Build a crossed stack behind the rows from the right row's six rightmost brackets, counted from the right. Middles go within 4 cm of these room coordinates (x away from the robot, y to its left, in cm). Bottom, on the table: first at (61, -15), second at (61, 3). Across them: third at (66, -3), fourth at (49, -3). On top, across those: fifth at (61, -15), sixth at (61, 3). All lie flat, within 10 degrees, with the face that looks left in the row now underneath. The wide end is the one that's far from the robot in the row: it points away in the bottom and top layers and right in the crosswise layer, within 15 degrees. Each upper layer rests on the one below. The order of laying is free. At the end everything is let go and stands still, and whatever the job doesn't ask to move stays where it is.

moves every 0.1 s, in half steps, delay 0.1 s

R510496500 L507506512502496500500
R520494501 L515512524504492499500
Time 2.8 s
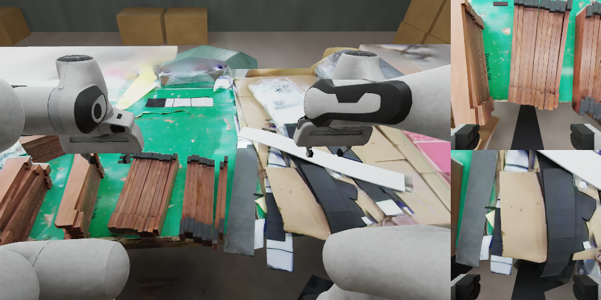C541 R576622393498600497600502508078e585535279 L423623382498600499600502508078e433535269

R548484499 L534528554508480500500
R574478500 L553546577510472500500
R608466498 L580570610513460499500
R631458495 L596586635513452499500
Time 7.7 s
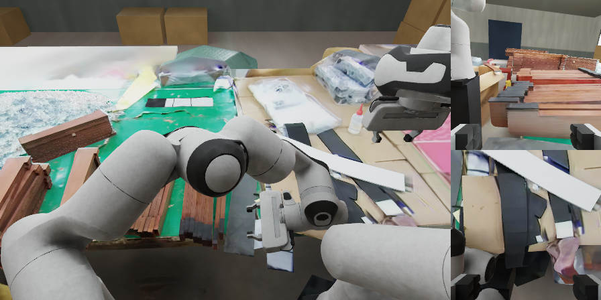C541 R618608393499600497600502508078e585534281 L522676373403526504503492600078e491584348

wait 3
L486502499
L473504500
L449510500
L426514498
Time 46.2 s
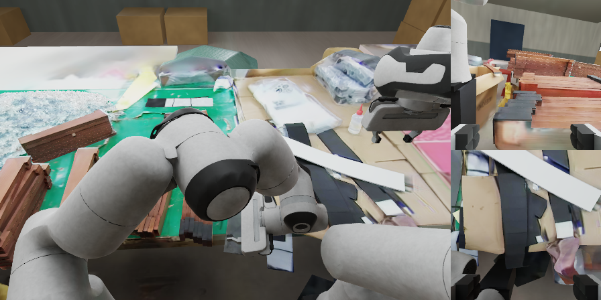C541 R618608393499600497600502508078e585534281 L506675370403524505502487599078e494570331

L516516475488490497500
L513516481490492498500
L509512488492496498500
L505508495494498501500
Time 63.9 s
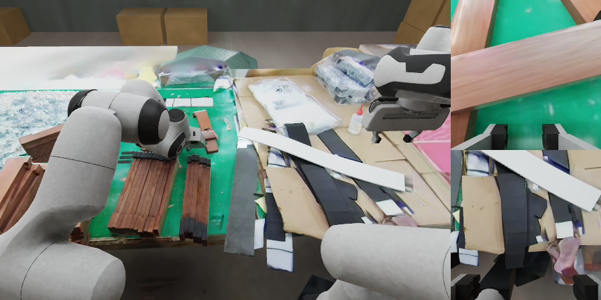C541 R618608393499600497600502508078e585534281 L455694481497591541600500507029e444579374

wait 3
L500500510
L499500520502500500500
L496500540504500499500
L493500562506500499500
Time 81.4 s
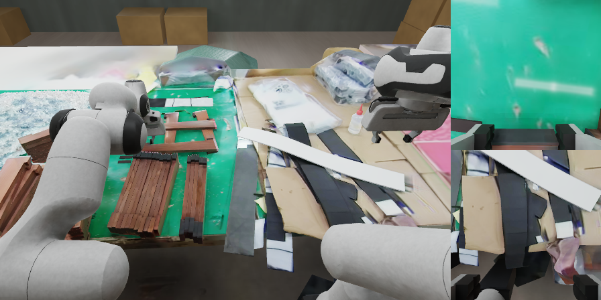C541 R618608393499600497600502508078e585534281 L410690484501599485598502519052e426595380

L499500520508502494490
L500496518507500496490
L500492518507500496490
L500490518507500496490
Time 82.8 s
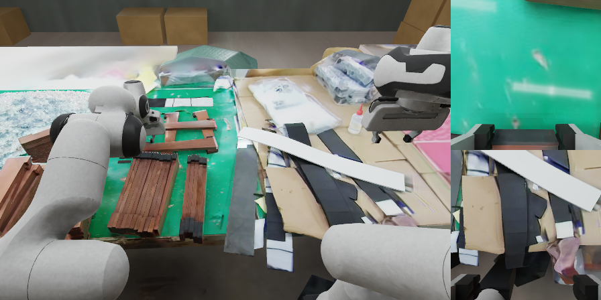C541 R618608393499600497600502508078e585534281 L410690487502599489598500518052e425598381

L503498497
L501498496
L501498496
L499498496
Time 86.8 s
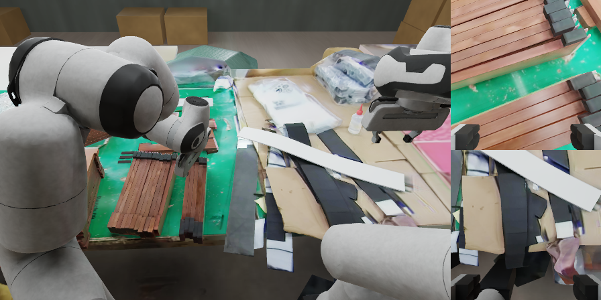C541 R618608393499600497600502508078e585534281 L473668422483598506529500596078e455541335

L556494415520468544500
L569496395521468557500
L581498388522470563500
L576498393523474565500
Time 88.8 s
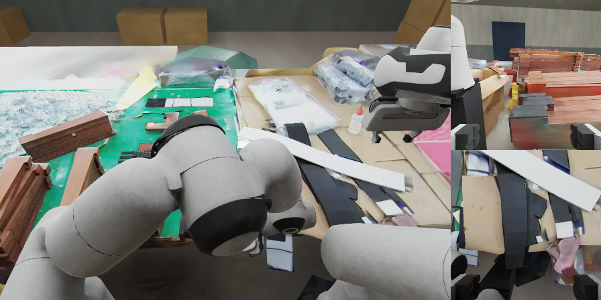C541 R618608393499600497600502508078e585534281 L498677368403526499498498600078e498568318

L518502509512498501500
L517504508512498503500
L511504507508500502500
L505506505
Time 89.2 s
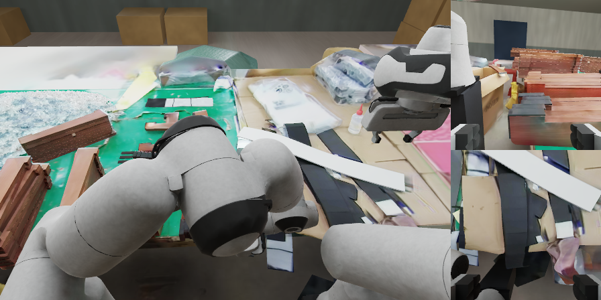C541 R618608393499600497600502508078e585534281 L500676369403526499497493600078e498569318

L501504504
hold
L498496501
L498494501
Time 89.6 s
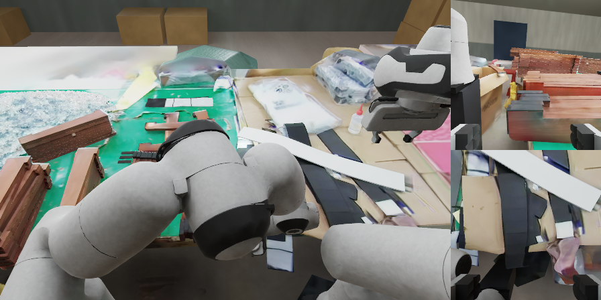C541 R618608393499600497600502508078e585534281 L500677369403525500498492600078e499571318

L498496500
L498496500
hold
hold
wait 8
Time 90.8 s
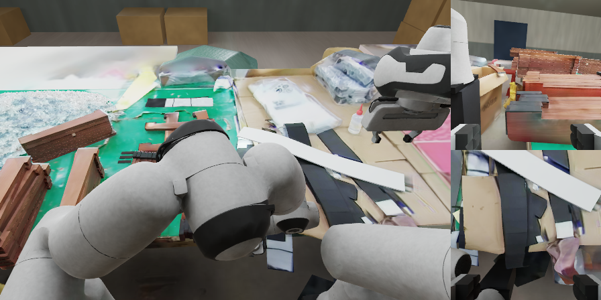C541 R618608393499600497600502508078e585534281 L501677369403526500498492600078e499570318

hold
hold
hold
hold
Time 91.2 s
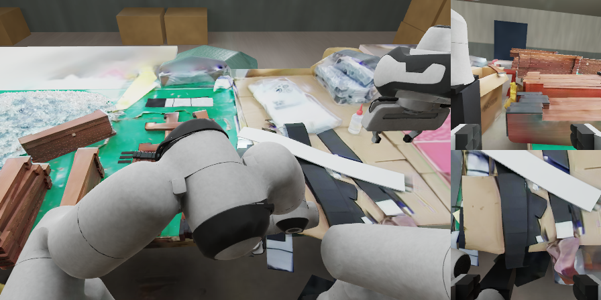C541 R618608393499600497600502508078e585534281 L500677369403525500498492600078e499570317

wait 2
L488504499
L471504499
L451506498500500502500
L436508499
L434508500
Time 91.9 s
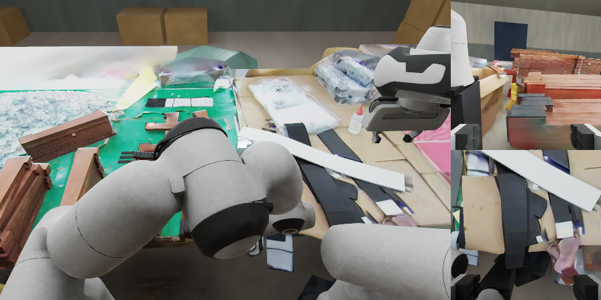C541 R618608393499600497600502508078e585534281 L495678368403524499497493600078e498569318

L438508501503502503500
L452510505
L463514507504504501500
L475514508506506501500
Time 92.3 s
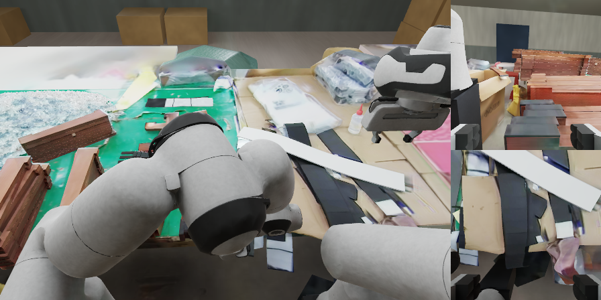C541 R618608393499600497600502508078e585534281 L487680367403524497495495600078e497567318

L483512510506506499500
L491506512506506501500
L494502515508506502500
L498500516508506502500
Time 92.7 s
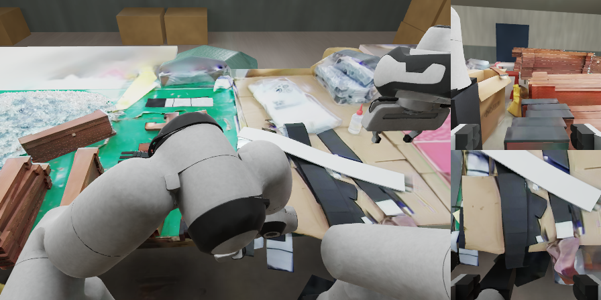C541 R618608393499600497600502508078e585534281 L485681366403524497496496600078e497567318

L498500516508506502500
L498500516508506502500
L498500516508506502500
L499502514506504499500
L500502508
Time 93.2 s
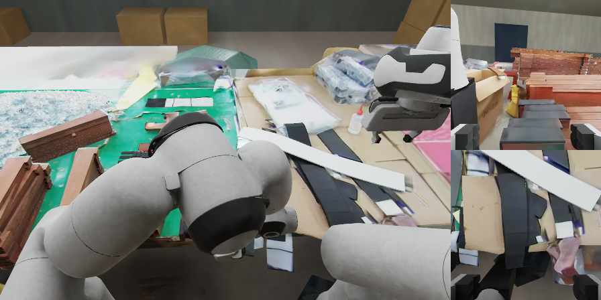C541 R618608393499600497600502508078e585534281 L485681368403523499497493600078e497567318

L499502504
hold
hold
L501500496
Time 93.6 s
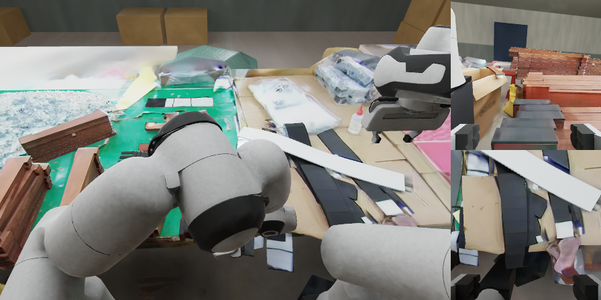C541 R618608393499600497600502508078e585534281 L485681369403524500498492600078e497567318

hold
hold
hold
hold
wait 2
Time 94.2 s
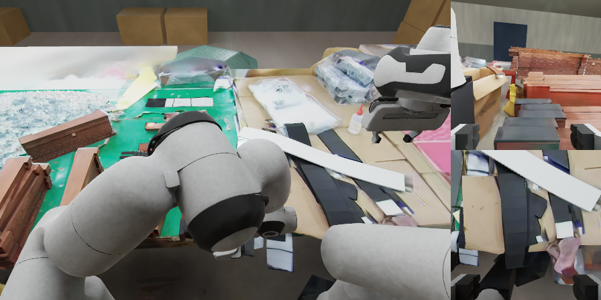C541 R618608393499600497600502508078e585534281 L485681368403524500498492600078e497567319

hold
hold
hold
L502502500500500502463
L502502500500500502463
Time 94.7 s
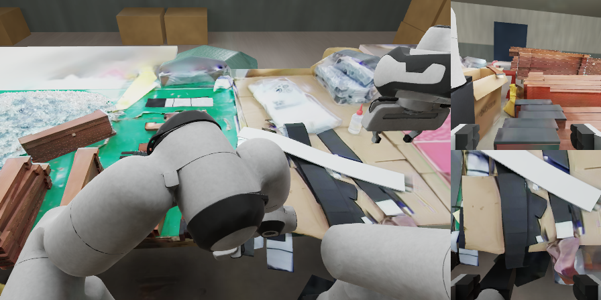C541 R618608393499600497600502508078e585534281 L485681368403524500498492600063e497567319

L500502500500500502478
L500502500500500502490
L500502500500500502490
L500502500500500502490
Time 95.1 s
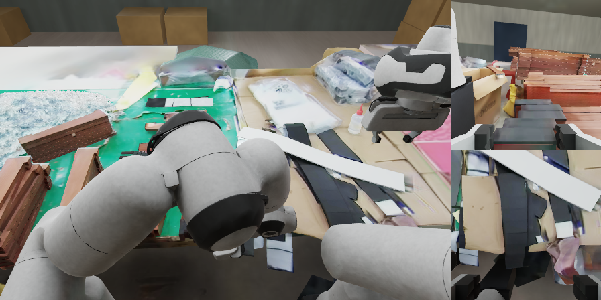C541 R618608393499600497600502508078e585534281 L485681368403524500498492600052e496566319

L508488502
L514474503
L520440517501500488490
L527408531501500478490
L526388577500498457490
L517380615498496442490
L496410658496494431490
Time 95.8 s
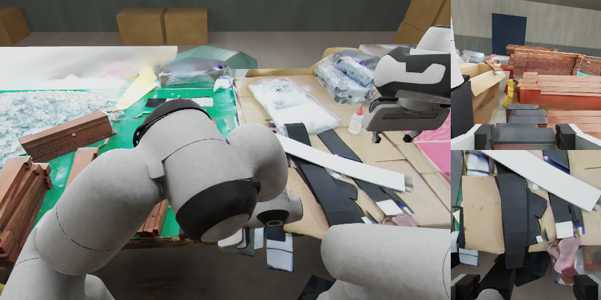C541 R618608393499600497600502508078e585534281 L491670376407537501498491600052e489559320

L480444682497494429490
L469476694498496432490
L468496696500498434490
L474506696499500436490
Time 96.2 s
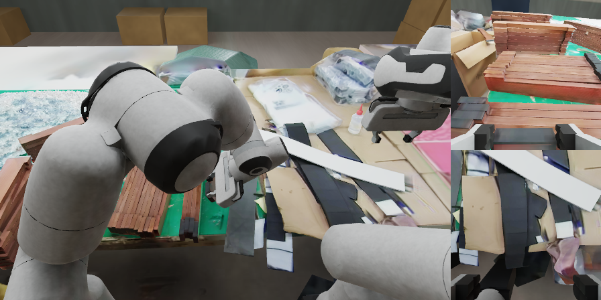C541 R618608393499600497600502508078e585534281 L486664405427568499492493599052e476550329

L483506696500498434490
L487508696499498430500
L488512699499498428507
L484520700499498428500
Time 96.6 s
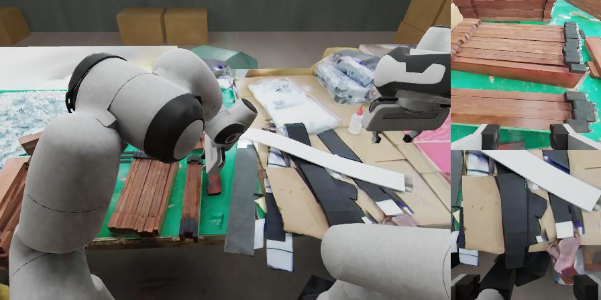C541 R618608393499600497600502508078e585534281 L481663433456590499488495599042e468550340

L500500500500500500500
L500500500500500500500
L524498463500502508500
L525494473
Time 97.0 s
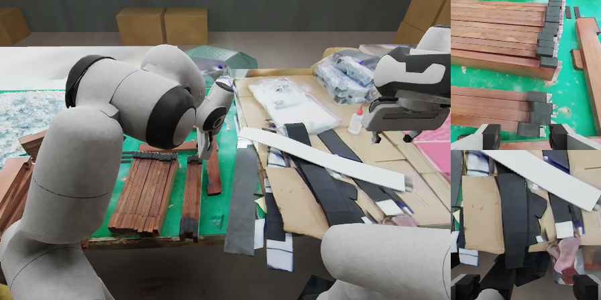C541 R618608393499600497600502508078e585534281 L479664441465594498487498599041e465553346

L505488489
L491488496
L488488497
L491490496
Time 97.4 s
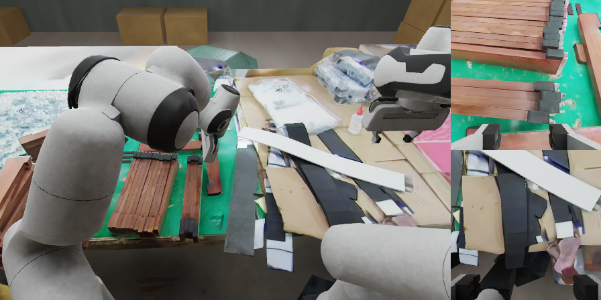C541 R618608393499600497600502508078e585534281 L480664441465594498487497599041e466552345

L495490495
L499494496
L503496497
hold
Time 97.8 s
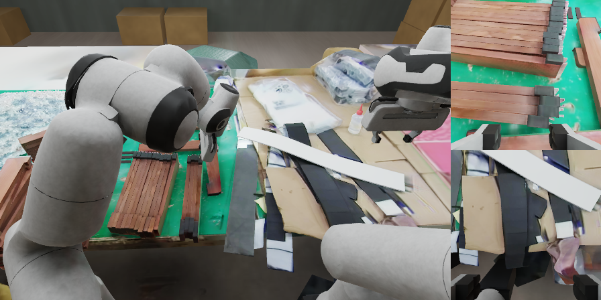C541 R618608393499600497600502508078e585534281 L480662440464593499487497599041e466552344

hold
hold
hold
hold
L503502486499500506537
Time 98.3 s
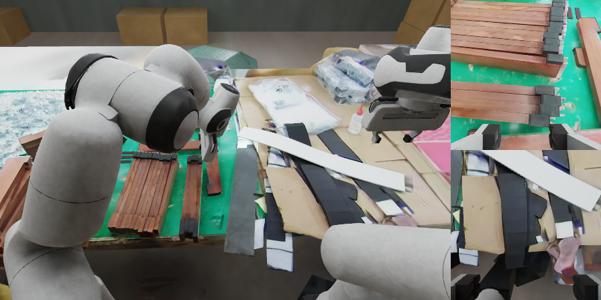C541 R618608393499600497600502508078e585534281 L480662440464593499488496599041e466551343

L509502471499500512537
L520502435498502524524
L532500403498502534500
L545500361498504549500
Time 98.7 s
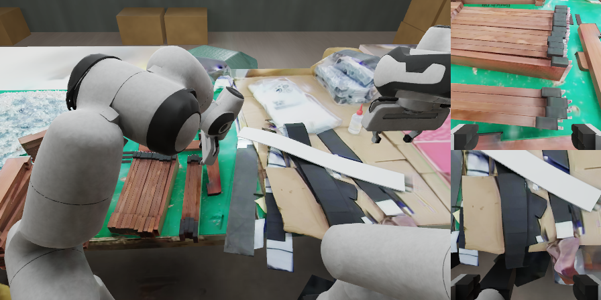C541 R618608393499600497600502508078e585534281 L481663434455589499488496599079e469551340

L552500332498504557500
L554504316498504565500
L551508309497504569500
L546518316499506570500
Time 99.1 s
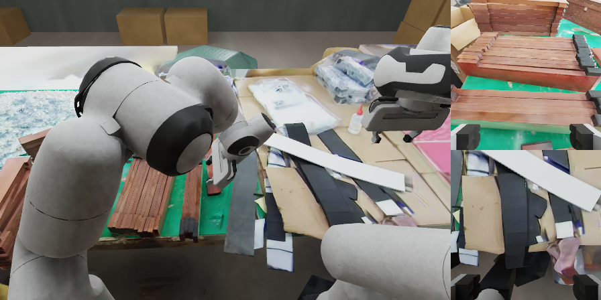C541 R618608393499600497600502508078e585534281 L490663406428570498491493599077e476551330

L543528325499506570500
L535544348498506565500
L531554367497504561500
L522564400498502549500
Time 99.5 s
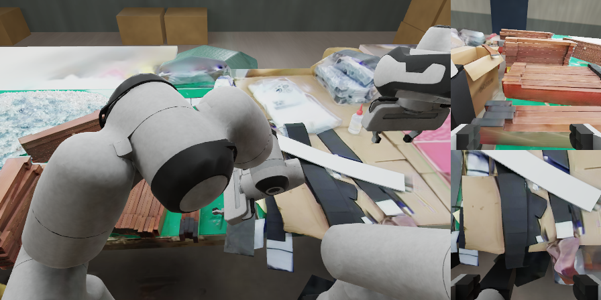C541 R618608393499600497600502508078e585534281 L495665379409542502498491600077e486555321

L521568425497500538500
L516562450496496526500
L515552465496492516500
L514536477496490507500
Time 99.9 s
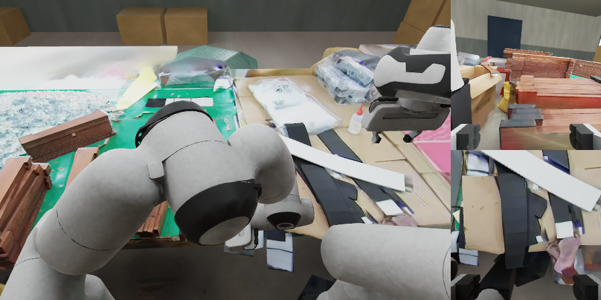C541 R618608393499600497600502508078e585534281 L495672370403525506504489599077e494563318

L516524483495490503500
L516516485494490499500
L516514485494490499500
L516516485492490498500
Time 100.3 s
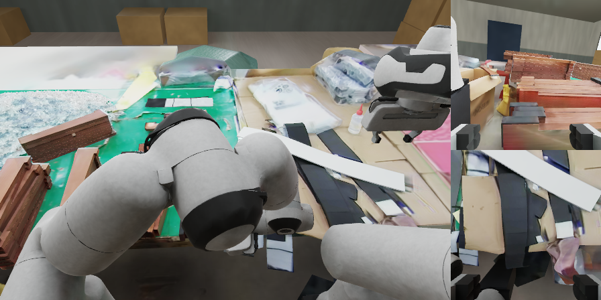C541 R618608393499600497600502508078e585534281 L495674370403524506504489599077e496565318

L514516485492490498500
L513516489494492499500
L508514494494494501500
L504510499
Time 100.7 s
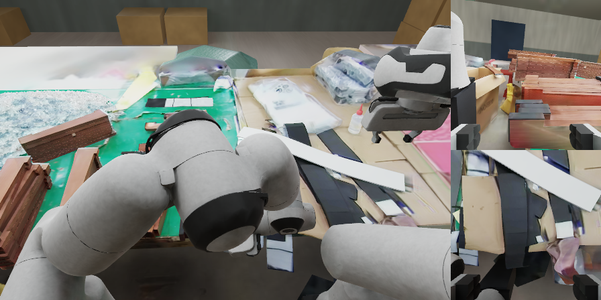C541 R618608393499600497600502508078e585534281 L497675368403525502500490599077e496566318

L500506502
hold
hold
L500496500
